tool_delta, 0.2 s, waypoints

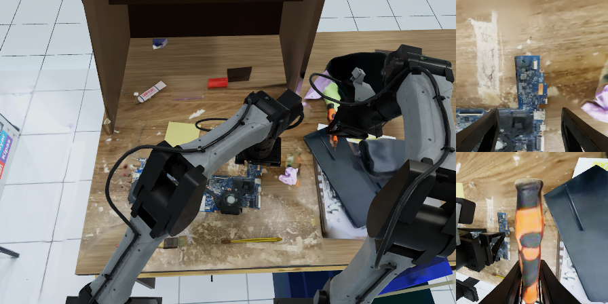R 253 612 393, -40 90 17, 91 41 -3, 18. L 82 733 374, -1 100 9, 100 2 -8, 62. Camera 787, 1 88 48, 100 -1 0

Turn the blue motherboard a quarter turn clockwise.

R500500500500500500482 L500501500500500500499
